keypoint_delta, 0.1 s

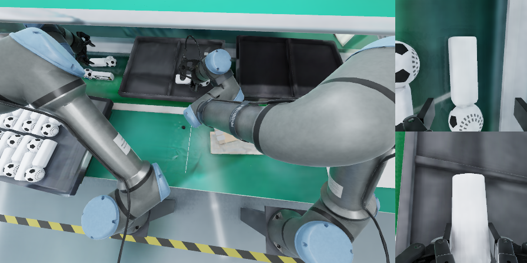R -68 674 537, -38 82 44, 11 -43 90, 43. L -598 678 722, 5 92 40, 10 -40 91, 88. Camera 760, -5 93 37, 100 5 0

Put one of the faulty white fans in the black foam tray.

R497508512502488516494526446 L500500500500502496501499505
